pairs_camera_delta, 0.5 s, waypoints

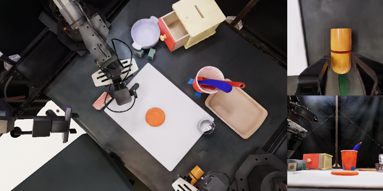R 180 313 640, 27 -15 95, 73 68 -10, 37. L -93 -68 660, 2 16 99, 92 -38 4, 48. Camera 705, -2 -13 -99

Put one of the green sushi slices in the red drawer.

R: position x=+17 y=-17 z=-45 rotation rx=-2.1 ry=-0.3 rz=-6.0 grip=-37 | L: position x=+2 y=+4 z=+19 rotation rx=+0.1 ry=+0.0 rz=+0.2 grip=-1
